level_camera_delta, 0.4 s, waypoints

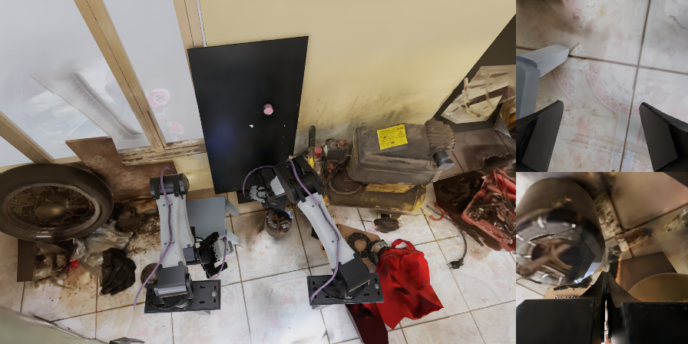R 115 1272 509, 0 98 18, 20 -18 96, 0. L -137 1237 274, 65 72 22, 32 0 -95, 87. Camera 1413, 1 89 46, 100 -1 0

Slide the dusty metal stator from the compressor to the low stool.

R510507493497500496500 L500500499499500500500
